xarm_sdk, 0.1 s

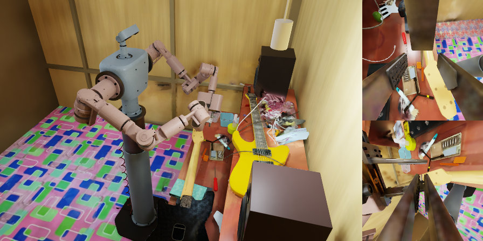R 472 11 274, 0 67 -74, -1 -74 -67, 6. L 472 38 249, 1 -62 -78, -100 0 -1, 52. Camera 781 -1244 1170, -28 78 -56, 94 34 0
right.set_servo_cartesian([471.7, 11.1, 273.9, -138.1, 0.0, -0.4])
right.set_gripper_position(62)
left.set_servo_cartesian([472.0, 38.2, 249.4, -179.1, -38.3, -90.8])
left.set_gripper_position(538)

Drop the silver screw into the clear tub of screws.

right.set_servo_cartesian([471.4, 11.2, 273.9, -138.0, 0.1, -0.3])
right.set_gripper_position(0)
left.set_servo_cartesian([472.0, 38.2, 249.1, -179.1, -38.3, -90.7])
left.set_gripper_position(541)
